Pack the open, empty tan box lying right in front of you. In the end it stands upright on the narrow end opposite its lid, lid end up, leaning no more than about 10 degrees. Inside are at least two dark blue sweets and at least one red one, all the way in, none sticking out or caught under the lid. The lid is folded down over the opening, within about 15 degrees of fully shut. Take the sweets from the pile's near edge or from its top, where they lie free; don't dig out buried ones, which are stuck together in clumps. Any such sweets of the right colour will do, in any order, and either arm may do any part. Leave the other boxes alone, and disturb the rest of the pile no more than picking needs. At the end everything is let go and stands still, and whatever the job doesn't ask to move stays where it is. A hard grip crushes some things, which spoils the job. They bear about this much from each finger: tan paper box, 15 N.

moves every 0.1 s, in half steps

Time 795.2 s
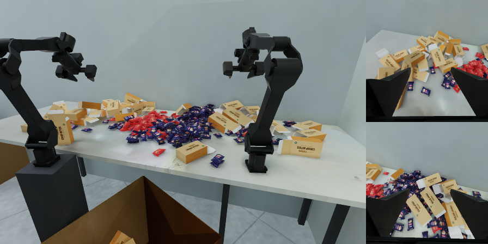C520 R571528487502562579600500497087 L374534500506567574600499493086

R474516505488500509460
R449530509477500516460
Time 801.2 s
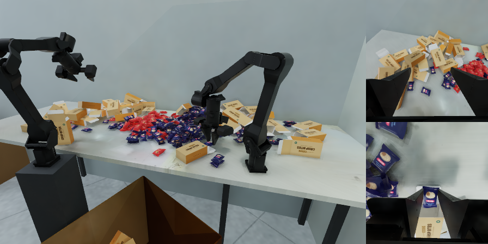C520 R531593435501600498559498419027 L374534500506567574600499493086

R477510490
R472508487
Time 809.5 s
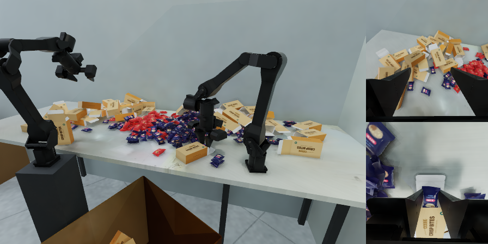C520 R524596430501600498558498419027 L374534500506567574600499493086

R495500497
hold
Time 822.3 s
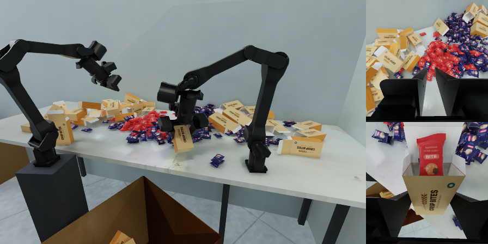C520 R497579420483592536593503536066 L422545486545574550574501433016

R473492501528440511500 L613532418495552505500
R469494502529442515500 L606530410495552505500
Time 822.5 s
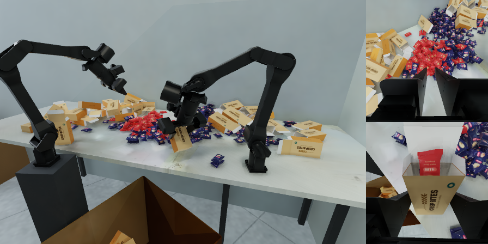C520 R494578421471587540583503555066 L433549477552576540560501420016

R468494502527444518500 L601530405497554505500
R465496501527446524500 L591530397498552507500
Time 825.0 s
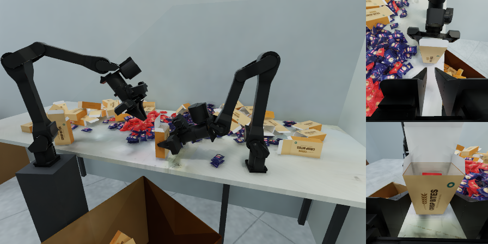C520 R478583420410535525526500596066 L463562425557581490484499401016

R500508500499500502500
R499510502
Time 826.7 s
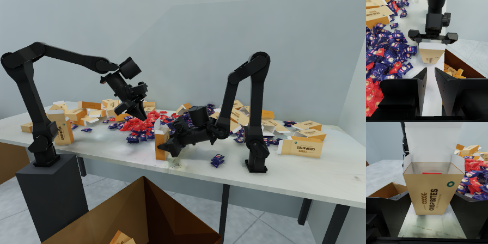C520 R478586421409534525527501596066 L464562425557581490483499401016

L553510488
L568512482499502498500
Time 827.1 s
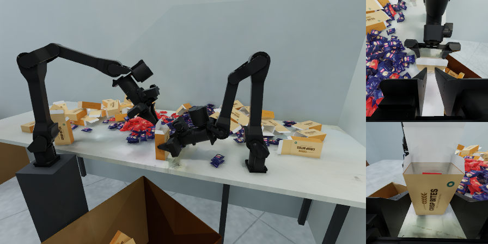C520 R478586421409534525527501596066 L476564422558581489482499402016

L549526489
L527532491
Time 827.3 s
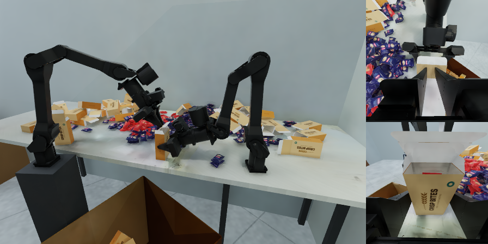C520 R478586421409534525527501596066 L481567421558581489482499402016

L515530496
L504520499
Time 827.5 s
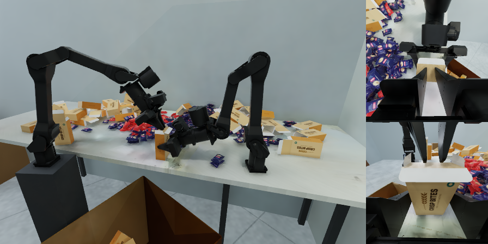C520 R478586421409534525527501596066 L482570420558581489482500402016

L502506501
L495478503
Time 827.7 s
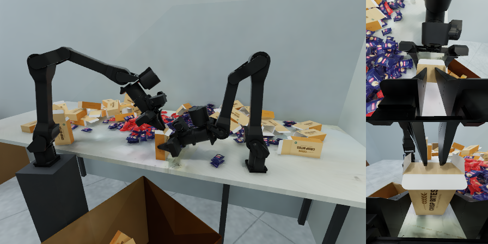C520 R478586421409534525527501596066 L482570421558581489482499402016

L488454503
L471448508
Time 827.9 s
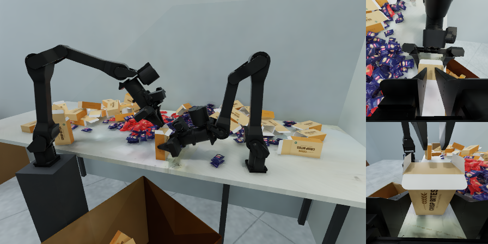C520 R478586421409534525527501596066 L480565421558581489483499401016

L456456514
L446468514
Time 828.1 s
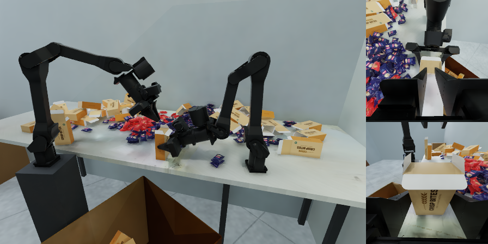C520 R478586421409534525527501596066 L475561422558581489483499401016

L445472512
L469484506
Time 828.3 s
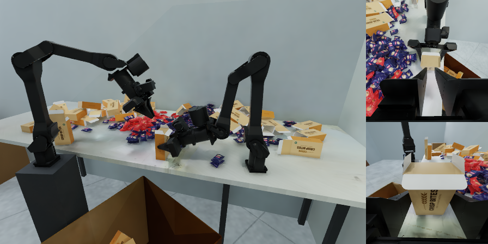C520 R478586421409534525527501596066 L471558424558581489483499401016

L490494503
hold
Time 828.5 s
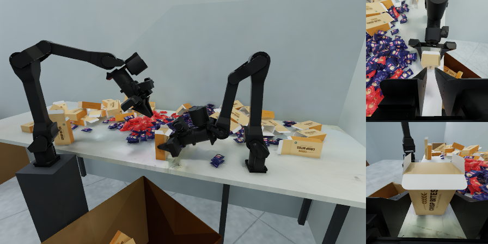C520 R478586421409534525527501596066 L470558424558581489483499401016

hold
hold
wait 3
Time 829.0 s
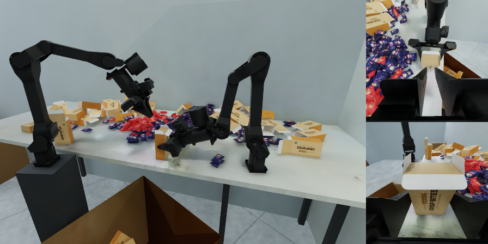C520 R478586421409534525527501596066 L470558424558581489483499401016

R499498498501500502521
R501500498501500502521
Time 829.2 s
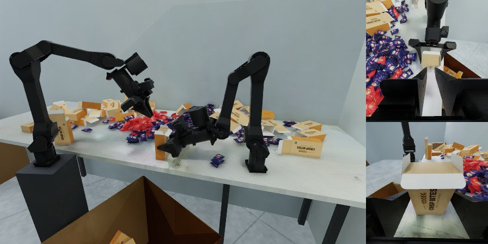C520 R478586420409534525526501596082 L470558424558581489483499401016

R502500499500500500511
hold
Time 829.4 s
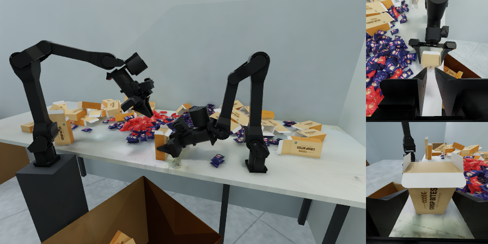C520 R478586420409534525527501596087 L470558424558581489483499401016

R515492496
R528484490
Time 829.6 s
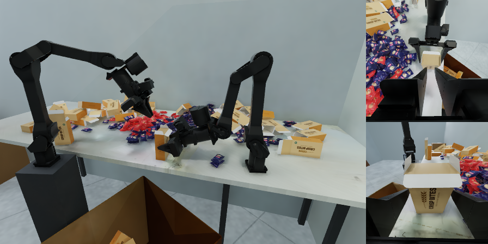C520 R480585420409534525527501596087 L470558424558581489483499401016

R544480488498500492500
R550472487495500483500
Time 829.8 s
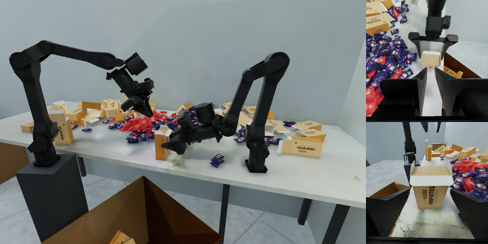C520 R484582419410537524527501596087 L470558424558581489483499401016

R548472485493500475500
R538470488493500473500
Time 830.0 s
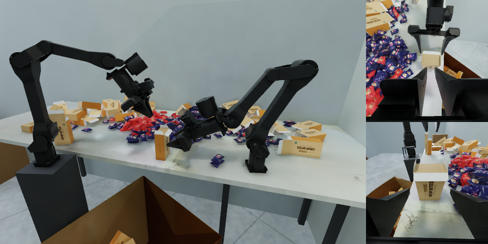C520 R489580417414546523527501596087 L470558424558581489483499401016

R519478495496500485500
R508492498
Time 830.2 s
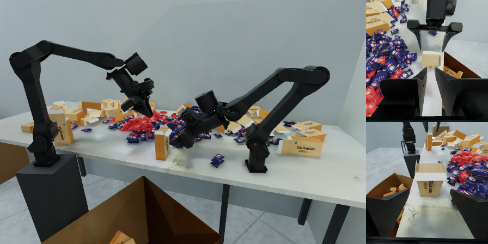C520 R491578417417551523527501596087 L470558424558581489483499401016

hold
hold
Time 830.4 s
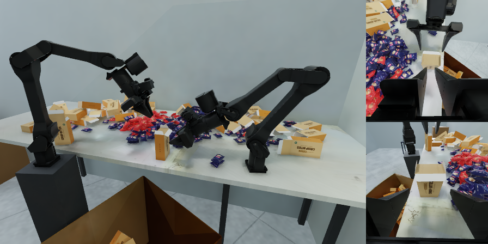C520 R491578417417550523527501596087 L470558424558581489483499401016

hold
hold
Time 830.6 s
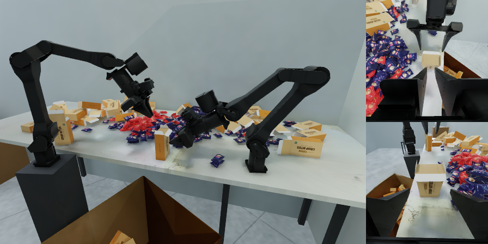C520 R491578417417550523527501596087 L470558424558581489483499401016

hold
hold
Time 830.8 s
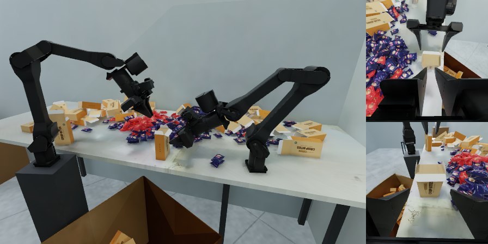C520 R491578417417550523527501596087 L470558424558581489483499401016

hold
hold
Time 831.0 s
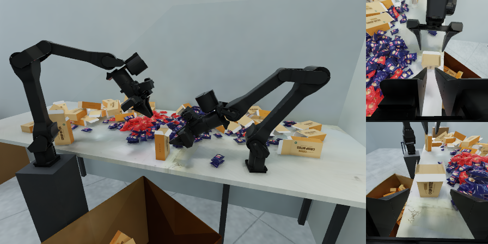C520 R491578417417550523527501596087 L470558424558581489483499401016

hold
hold
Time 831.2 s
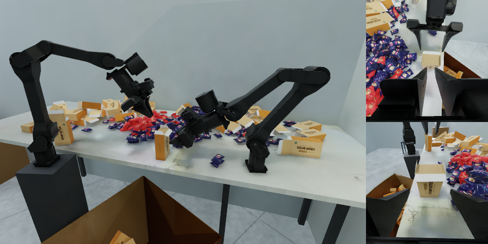C520 R491578417417550523527501596087 L470558424558581489483499401016

hold
hold
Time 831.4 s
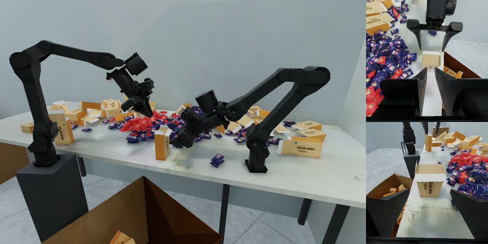C520 R491578417417550523527501596087 L470558424558581489483499401016

done
